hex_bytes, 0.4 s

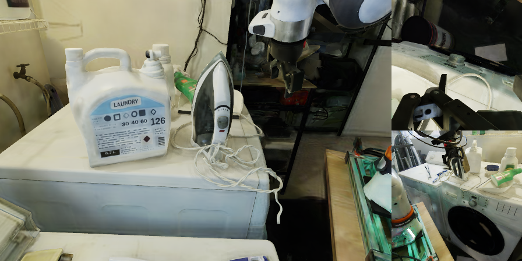R 252 195 644, 22 89 41, 25 35 -90, 83. Camera 358, 2 48 88, 100 -4 0

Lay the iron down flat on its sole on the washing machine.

7439BE69C93087B61C22F
